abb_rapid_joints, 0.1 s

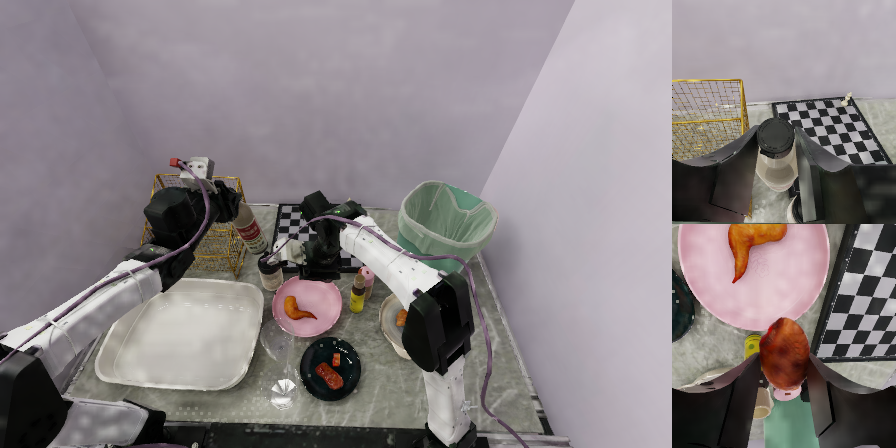R joints 37 115 111 -68 -10 -64, 353 -35 164, 14 33 -93, 96 19 21, 42. L joints -16 80 62 17 -7 -4, 456 199 327, 99 -15 -1, -15 -99 8, 32. Camera -99 -64 803, 70 0 -71, 3 -100 2
T_ROB_R: MoveAbsJ [37.2,115.1,111.1,-67.7,-10.5,-63.8], vmax, fine, tool0;
T_ROB_R: g_MoveTo 42.3;
T_ROB_L: MoveAbsJ [-15.7,80.0,62.3,16.6,-6.8,-4.1], vmax, fine, tool0;
T_ROB_L: g_MoveTo 31.9;

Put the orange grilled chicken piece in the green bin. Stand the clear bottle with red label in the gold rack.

T_ROB_R: MoveAbsJ [37.6,111.4,114.0,-68.0,-7.5,-61.2], vmax, fine, tool0;
T_ROB_R: g_MoveTo 0.0;
T_ROB_L: MoveAbsJ [-15.5,77.9,64.4,20.4,-8.1,-5.2], vmax, fine, tool0;
T_ROB_L: g_MoveTo 0.0;
